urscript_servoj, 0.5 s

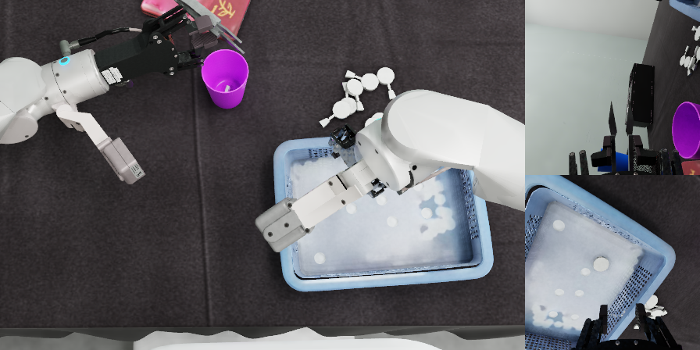R joints 82 50 -100 -122 -10 39 68, 337 -117 100, 17 5 -98, 79 59 17, 34. L joints -54 43 90 -66 37 -39 43, 494 65 150, 36 -93 7, -12 -12 -99, 27. Camera 132 8 846, 25 -2 -97, 0 -100 2
servoj([1.4340, 0.8671, -1.7439, -2.1375, -0.1747, 0.6850, 1.1827]) # right
rq_move(135) # right
servoj([-0.9435, 0.7531, 1.5673, -1.1549, 0.6481, -0.6874, 0.7429]) # left
rq_move(162) # left

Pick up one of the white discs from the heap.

servoj([1.4483, 0.8328, -1.7328, -2.0464, -0.1546, 0.6255, 1.2005]) # right
rq_move(138) # right
rq_move(167) # left
